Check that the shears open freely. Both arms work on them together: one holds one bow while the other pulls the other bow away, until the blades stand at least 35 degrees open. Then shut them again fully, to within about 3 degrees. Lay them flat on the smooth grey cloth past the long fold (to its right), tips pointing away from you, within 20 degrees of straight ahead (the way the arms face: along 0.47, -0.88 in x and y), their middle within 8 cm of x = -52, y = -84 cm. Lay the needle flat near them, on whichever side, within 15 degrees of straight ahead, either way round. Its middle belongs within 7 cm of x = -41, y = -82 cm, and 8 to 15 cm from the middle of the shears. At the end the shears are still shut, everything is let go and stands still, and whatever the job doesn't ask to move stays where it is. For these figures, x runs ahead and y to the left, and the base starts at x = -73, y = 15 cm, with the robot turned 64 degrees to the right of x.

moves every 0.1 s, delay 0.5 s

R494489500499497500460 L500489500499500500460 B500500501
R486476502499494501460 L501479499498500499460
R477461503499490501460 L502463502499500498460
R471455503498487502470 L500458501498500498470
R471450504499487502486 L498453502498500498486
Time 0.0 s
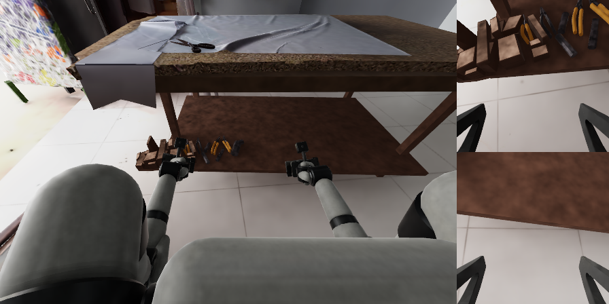C545 R581657383511566574598480503089e574603266 L444654386488565575598520498090e453602268

R473449504499487502500 L499453502498500498500
R471452502498487502500 L501455501498500498500
R472452502498487501500 L502455501498500498500
R471450502498486501500 L501454501497500497500
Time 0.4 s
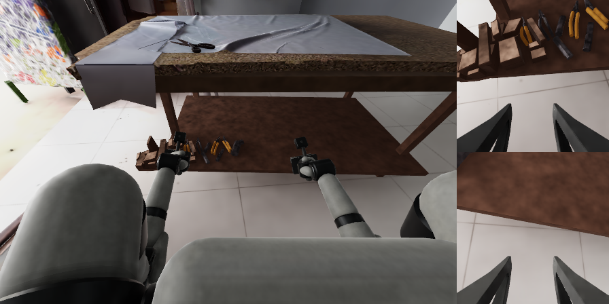C545 R577648382506568573597480511034e577601266 L445644386489568573598518498034e452601268

R471449502499486502500 L501453502498500497500
R472449502499487502500 L502452503499500497500
R471451501498487501500 L504453502498501497500
R470450501498487501500 L504453503498501497500
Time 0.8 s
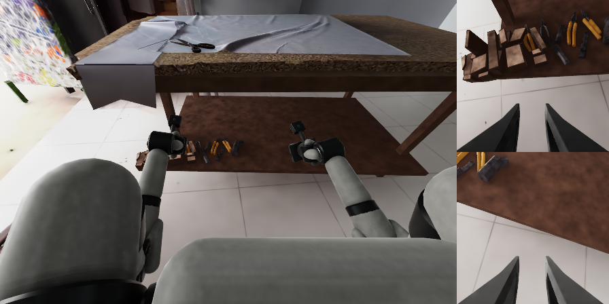C545 R567629383493571570594482528024e584596269 L445626386490571570599516498024e450598272

R471448501498487501500 L505451504498501497500
R471448500498486501500 L505451503498500497500
R471448500498486501500 L494454501499501499500
R483466500499492501500 L491468499497498501500
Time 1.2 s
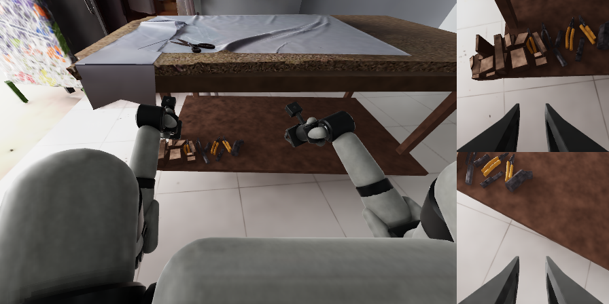C545 R557611383480573565588485544024e590588277 L444608385490574566599514499024e448593279

R484464501499492501500 L496469501499501500500
R488479498497494501500e505459502 L499481499497499499500
R493485500499497501500e504465499 L501490497495498499500
R489471501499495500500 L500480498497499499500
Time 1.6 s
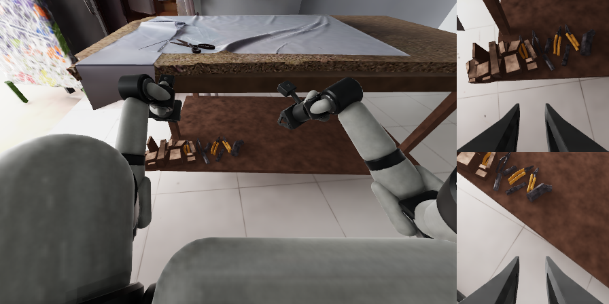C545 R546593383469575558579487559024e593576285 L447590386496575566600508496024e445584287

R488477498498495500500 L502482497496499499500
R481462499499492501500 L499472500498500498500
R487471500499494501500 L500479498496498499500
R483463501499492501500 L500471500498501499500
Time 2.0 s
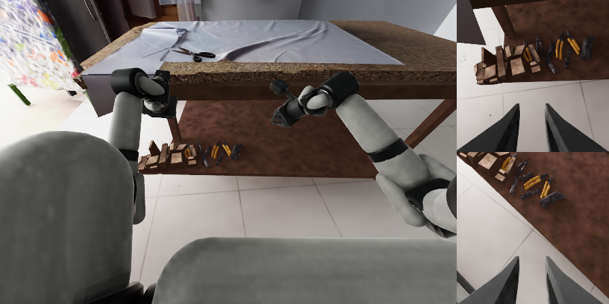C546 R542594381463575554574489567024e596572286 L446590385495576565600508497024e444583286

R488474500499494501500 L500478498496498499500
R482465499498492501500 L498470500498500499500
R488474500498494501500 L498479499497499500500
R493481501500497500500 L500487498496497500500
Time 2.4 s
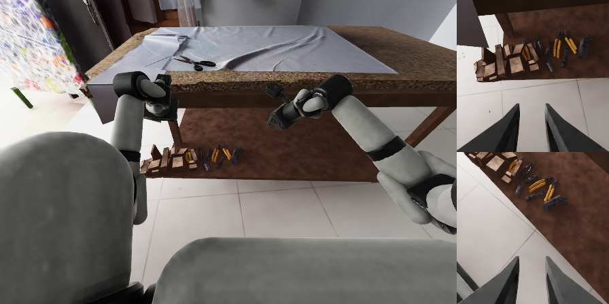C546 R538595382459577550569490572024e596569288 L446592386497577563600507497024e444582287

R487472500499494501500 L498478499497499499500
R486479496497494501500 L503482497496499499500
R481463500499492501500 L499472499498500499500
R485470501500494501500 L500478498496498499500
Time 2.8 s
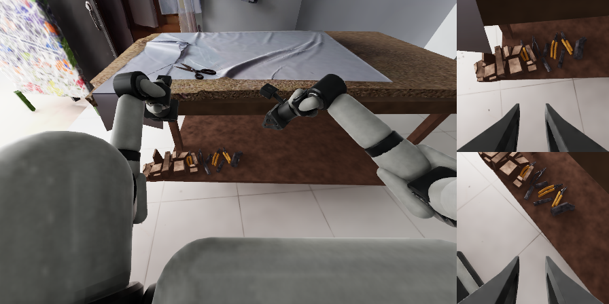C545 R531594383455577545564492577024e593563290 L445590387499578562600505496024e441580289

R480461500499491501500 L499471500498501499500
R487473499498494501500 L499478498496498500500
R481464500499492501500 L499469500498501499500
R486472500499494501500 L499478497496498499500
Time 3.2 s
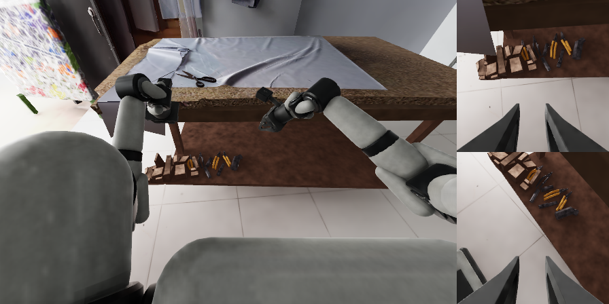C546 R532603382452578541558494581024e597568292 L448598386498580561600504498024e447585288

R480462499499492501500 L498469500498500499500
R486473499499494501500 L499478499497499500500
R490481500500496501500 L500487498496497500500
R486473499498494500500 L499478499497499499500
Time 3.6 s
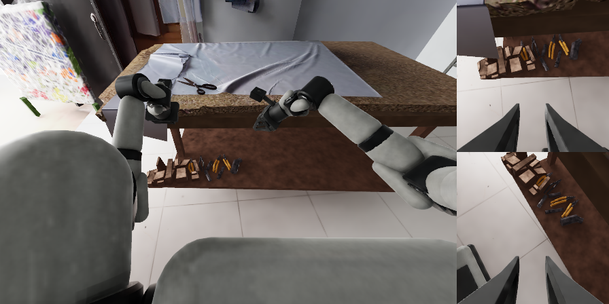C546 R528604385449578535552495586024e595566297 L449600390499581559600503497024e446585292

R487479496497494500500 L503482497496499499500
R479462499499491501500 L500472499498500499500
R485469500500494501500 L500479497496498500500
R490481500500497501500 L500488497497498500500
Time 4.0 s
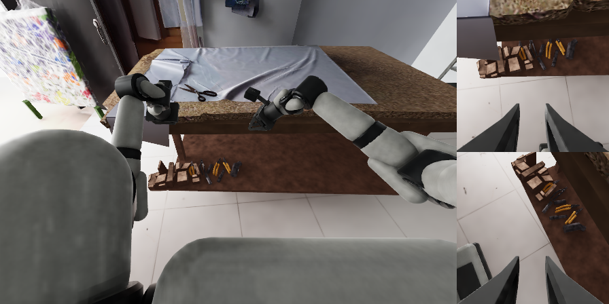C546 R523603381446578531544496590024e593562294 L448600385500582557600502498024e446583287

R495492498 L499496497497498500500
R498500496 L501502497
R497500497 L499506497
R497500498 L500506497
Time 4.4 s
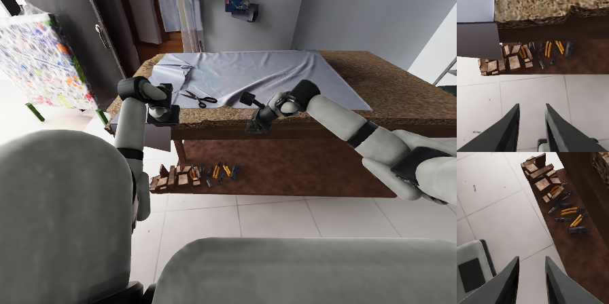C546 R518606377444579524538498593024e590563292 L448602382501583556600500498024e446584284

R498499499 L500506498
R498498500 L500504498
R498498500
R498499500
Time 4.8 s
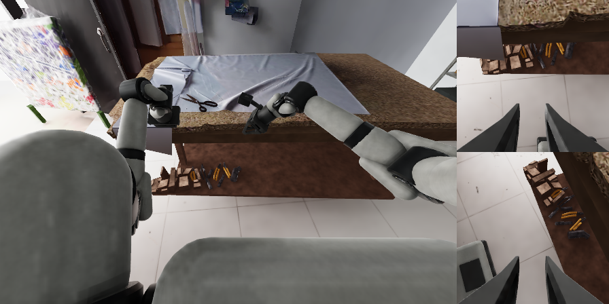C545 R514601383443579523536499593024e586556299 L445597387500584555600500500024e445578290

hold
hold
hold
hold
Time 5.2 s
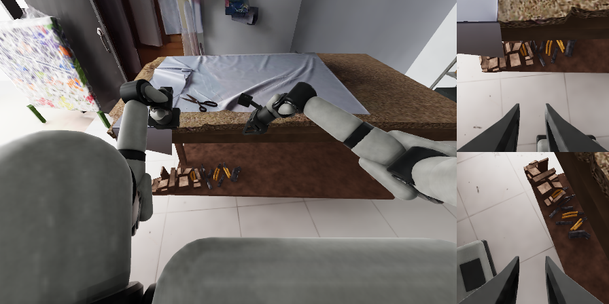C545 R513602383443579523535499594024e586557299 L444599387500584554600500501024e445578290

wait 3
L500498500
B505500499
B510500499
B515500499
R501498500 B518501499
R500498500 B519501498
B519501498
R500498500 B519501498
R500498500 B519501498
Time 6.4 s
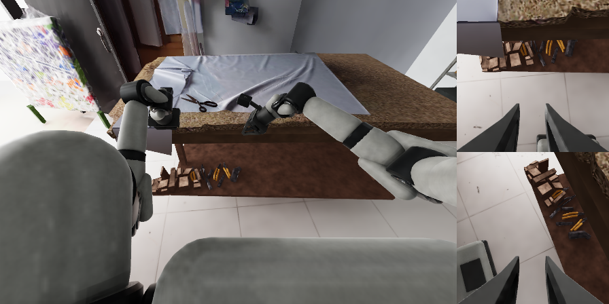C545 R513602383442579522535499594024e586557300 L444600387500585553600500501024e445578290

L501498500 B519501498
B519501498
B519502498
B519502498
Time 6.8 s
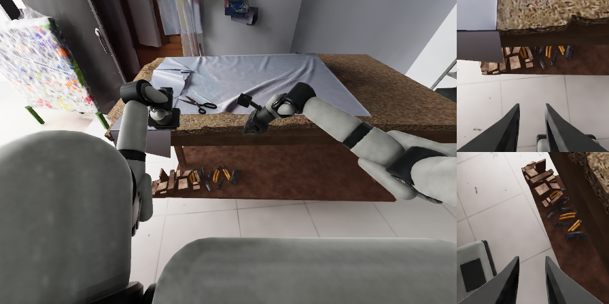C547 R514611379442579522535499594024e587566296 L445609383499585553600500501024e446588286

B519502498
B519502498
B519501498
B519501498
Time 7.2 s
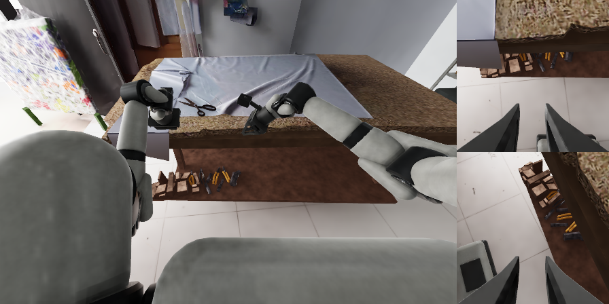C546 R515610382443579523536499593024e588565298 L447608386500585553600500500024e447587289

B519501498
B519501498
B519502498
B519502498
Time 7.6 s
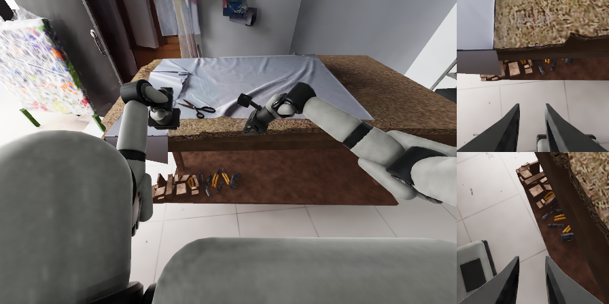C546 R516607384443579523536499593024e588562300 L447605388500585553600500500024e447584291

B519502498
B519501498
B519501498
B519501498
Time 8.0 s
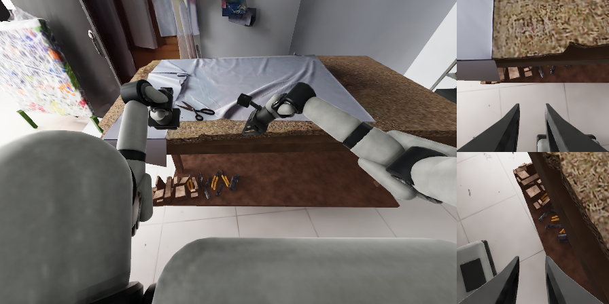C546 R518606381443579522535499594024e591561298 L450604385500585553600500500024e450582288

B519501498
B519501498
B519502498
B519502498
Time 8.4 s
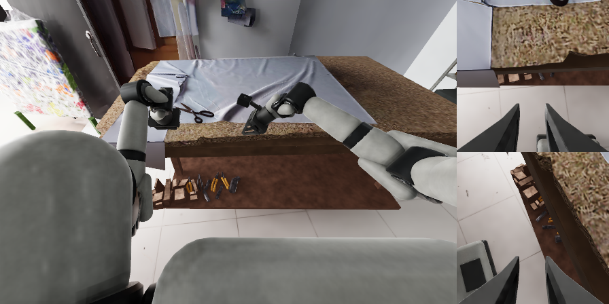C546 R514608381443579523536499593024e586562297 L446605386500585553600500499024e445584289

B519502498
B519501498
B519501498
B519501498
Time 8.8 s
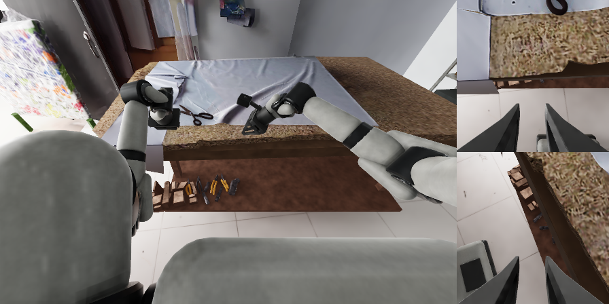C546 R513609383443579523536499593024e585564299 L444607387500585553600500500024e444585290

B519501498
B519501498
B519501498
B519502498
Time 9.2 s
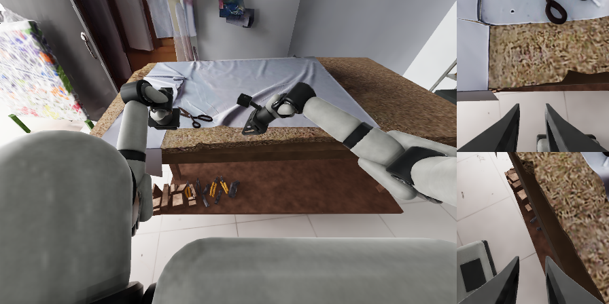C545 R514606384443579523536499593024e586560300 L445603389500585553600500500024e445582292

B519502498
B519502498
B519501498
B519501498
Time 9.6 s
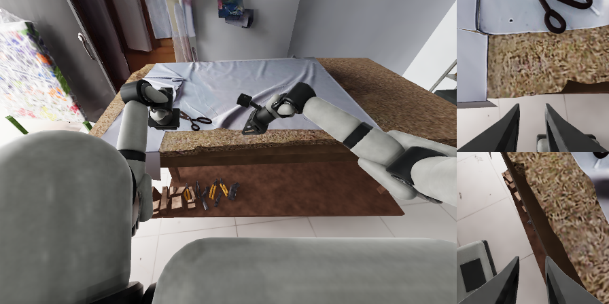C545 R515606383443579523536499593024e587561299 L447604387500585553600500500024e446582290

B519501497
B519501498
B519501498
B519501498
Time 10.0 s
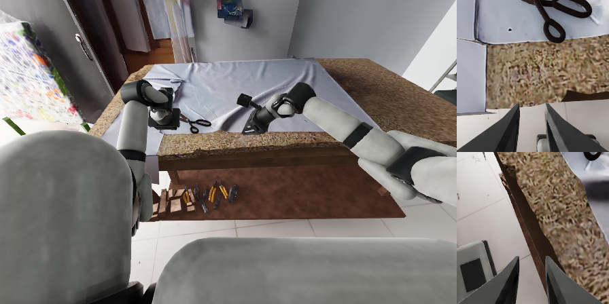C547 R516610381443579523536499593024e589565297 L448608385500585553600500500024e447587288

B519501498
B519501498
B519501498
B519501498
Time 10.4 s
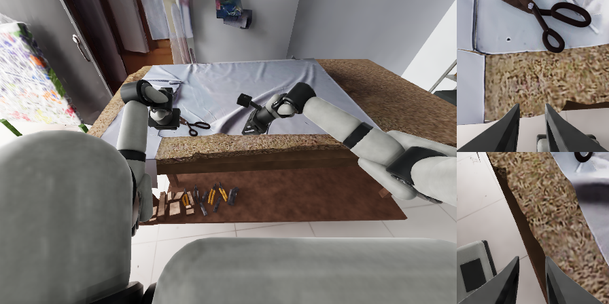C546 R515607381443579523536499593024e588562296 L447605385500585553600500500024e446584288

B519501498
B519501498
B519501498
B519501498
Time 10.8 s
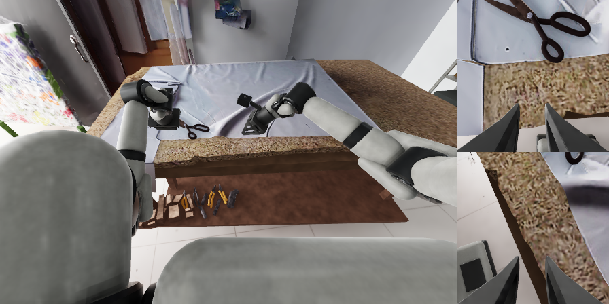C546 R518608382442579522535499594024e591562299 L449605386500585553600500501024e450584289

B519501498
B519501498
B519501498
B519501498
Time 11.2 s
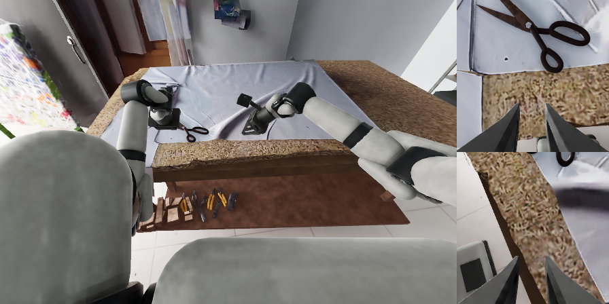C546 R513610386443579522535499594024e586564302 L444607390500585553600500500024e444586293

B519501498
B519501498
B519501498
B519501498
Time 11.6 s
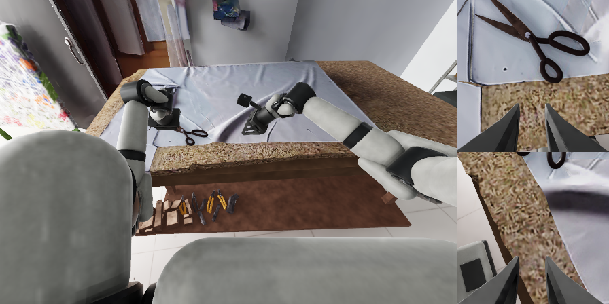C546 R514608385443579522535499594024e587563301 L446606388500585553600500500024e446585291

B519501498
B519501498
B519501498
B519501498
